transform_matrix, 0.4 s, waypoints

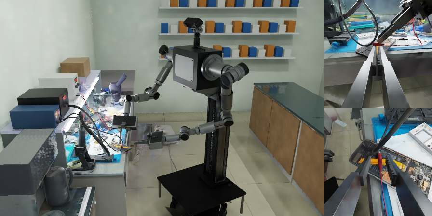R 598 -28 43, 39 59 -71, 83 -56 0, 26. L 531 27 47, 84 -52 -17, -53 -85 0, 3. Base. Camera 1133 1514 861, -44 -83 -34, -88 47 0
right matrix: 0.397 0.832 0.389 0.598 0.591 -0.555 0.585 -0.028 0.703 -0.003 -0.712 0.043; gripper: 0.026
left matrix: 0.149 -0.530 0.835 0.531 -0.087 -0.848 -0.522 0.027 0.985 0.005 -0.172 0.047; gripper: 0.003
base: 0.000 0.000 0.000

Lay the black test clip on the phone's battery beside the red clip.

right matrix: 0.531 0.783 0.325 0.606 0.665 -0.623 0.412 -0.100 0.525 -0.003 -0.851 0.063; gripper: 0.025
left matrix: 0.154 -0.534 0.831 0.531 -0.092 -0.845 -0.526 0.027 0.984 0.004 -0.180 0.047
base: 0.000 0.000 -0.001
